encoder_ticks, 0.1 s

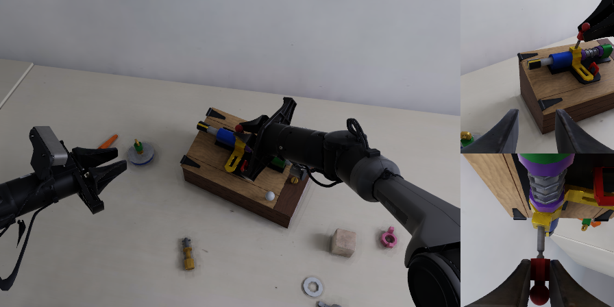R joints 22 114 -74 90 31 48, 444 -2 176, 47 74 -48, -88 33 -35, 14. L joints 17 92 -23 66 -63 -25, 334 216 175, 74 -62 -24, -64 -77 -1, 29. Camera 9 -63 697, 59 12 -80, 20 -98 0
2297,3341,1204,3069,2401,2599,14,2244,3094,1782,2801,1336,1765,29

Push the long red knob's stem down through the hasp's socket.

2297,3345,1207,3063,2406,2606,0,2244,3094,1782,2801,1336,1765,29
